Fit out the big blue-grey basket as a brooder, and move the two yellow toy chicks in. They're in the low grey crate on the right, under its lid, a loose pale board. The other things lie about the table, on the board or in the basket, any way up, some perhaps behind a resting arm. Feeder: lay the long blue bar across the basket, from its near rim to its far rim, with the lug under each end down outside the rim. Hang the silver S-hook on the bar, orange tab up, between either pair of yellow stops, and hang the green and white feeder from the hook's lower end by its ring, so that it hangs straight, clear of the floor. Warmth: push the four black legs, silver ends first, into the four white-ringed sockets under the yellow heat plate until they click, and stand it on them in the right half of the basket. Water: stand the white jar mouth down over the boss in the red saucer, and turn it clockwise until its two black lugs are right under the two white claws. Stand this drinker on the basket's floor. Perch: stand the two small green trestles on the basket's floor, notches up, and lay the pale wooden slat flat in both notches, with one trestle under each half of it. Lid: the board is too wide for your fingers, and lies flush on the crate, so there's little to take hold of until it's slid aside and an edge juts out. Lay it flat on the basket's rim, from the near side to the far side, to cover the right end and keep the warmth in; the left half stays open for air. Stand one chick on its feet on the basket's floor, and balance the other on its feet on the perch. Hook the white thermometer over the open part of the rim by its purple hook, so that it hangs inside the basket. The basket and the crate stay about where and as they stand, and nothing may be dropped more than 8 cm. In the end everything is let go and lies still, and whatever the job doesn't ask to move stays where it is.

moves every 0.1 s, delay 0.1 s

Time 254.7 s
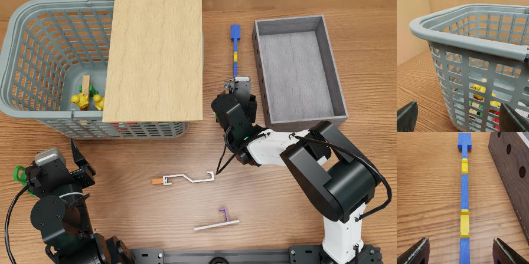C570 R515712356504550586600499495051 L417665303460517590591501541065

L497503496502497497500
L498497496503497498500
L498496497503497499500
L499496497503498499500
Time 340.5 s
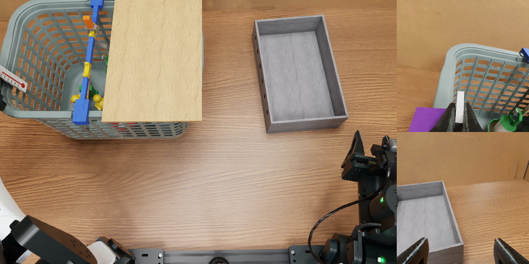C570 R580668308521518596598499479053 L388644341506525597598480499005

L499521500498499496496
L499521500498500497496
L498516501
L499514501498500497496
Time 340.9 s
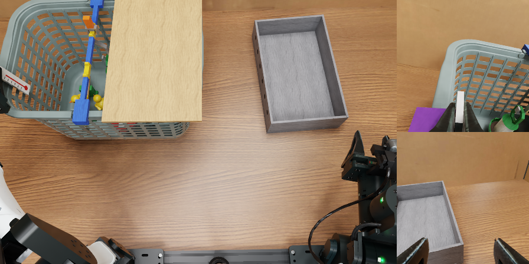C570 R580668308521518596598499479053 L389646341506524597598480499005

L499513501498500497496
L499513501498500497496
L499513501498500497496
L498512501498500497496
L498511501498500497496
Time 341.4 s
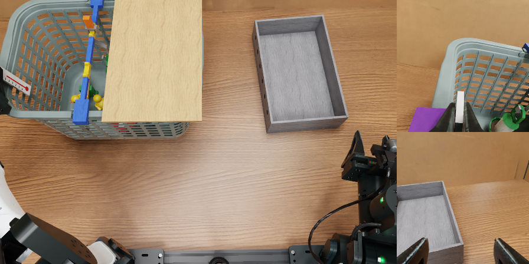C570 R580668308521518596598499479053 L389647341506525597598480499005

L498509501
L499507500
L499503500
hold
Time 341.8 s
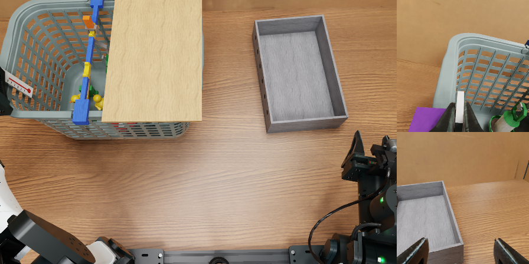C570 R580668308521518596598499479053 L388650341506526596598478499005

hold
hold
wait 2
L500499500500500500521
L500499500500500500521
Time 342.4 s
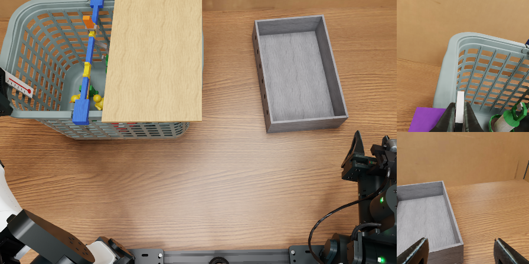C570 R580668308521518596598499479053 L388650341507526596598478499008

L500499500500500500515
hold
hold
hold
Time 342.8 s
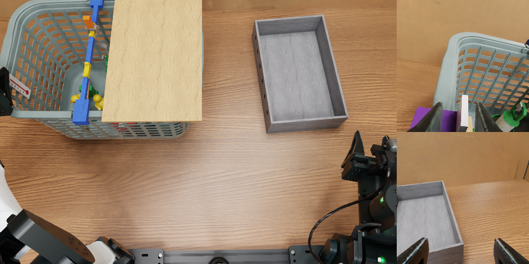C570 R580668308521518596598499479053 L388650341507526596597478499025

L501492495501500502500
L501485490501500503500
L503481478502500503500
L506475470502500504500
L517474462503498504500
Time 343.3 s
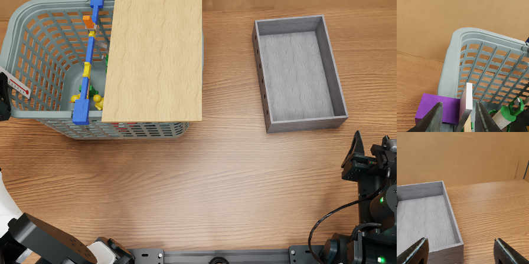C570 R580668308521518596598499479053 L387649335506529596596473502025

L528476460503496504500
L543487459502491507500
L551496460501487509500
L547508459502480511500
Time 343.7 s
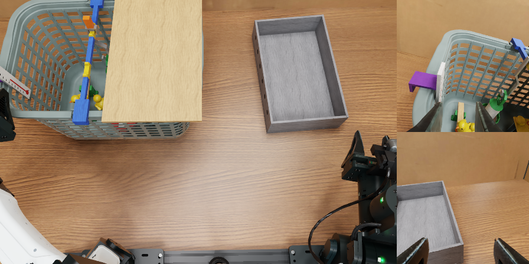C570 R580668308521518596598499479053 L397643323499526597597478507025

L540514461504475514500
L526529462504473512500
L513538463504471511500
L500548470502473507500
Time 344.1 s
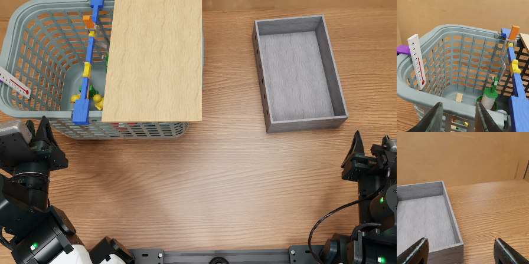C570 R580668308521518596598499479053 L417650309478517596597493523025

L492555475499475504500
L487546482497480502500
L487533487498485502500
L488518492499489502500
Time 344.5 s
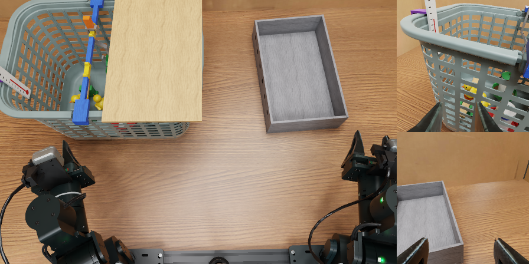C570 R580668308521518596598499479053 L417665303462518591592496539025

L493509495499493501500
L495503497500496501500
L497501498501497501500
L498501498
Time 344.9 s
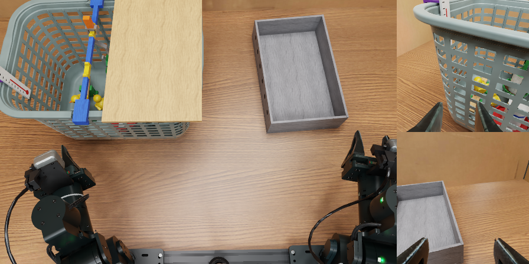C570 R580668308521518596598499479053 L416667303459519589590497542025

L498501498
L499501499
hold
hold
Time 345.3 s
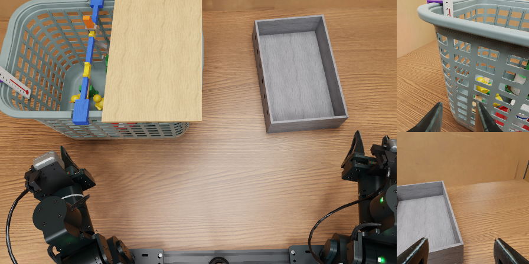C570 R580668308521518596598499479053 L416668302457519588590497544025

hold
hold
hold
hold
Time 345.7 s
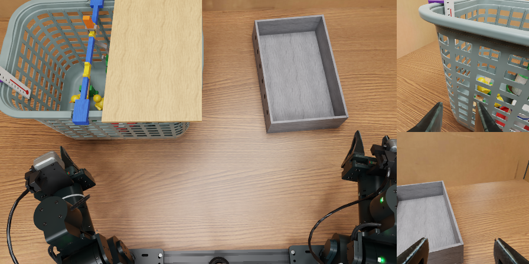C570 R580668308521518596598499479053 L415668302457518588589497545025

hold
hold
hold
hold
